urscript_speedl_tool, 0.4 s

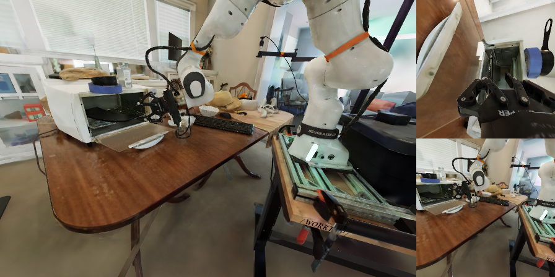R -295 196 626, -93 30 -21, -32 -95 6, 48. Camera 310, 3 43 90, 100 -7 0

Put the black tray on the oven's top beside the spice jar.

speedl(in_tool([-0.001, -0.001, 0.024, 0.00, 0.00, 0.00]), a=5)
rq_move(116)
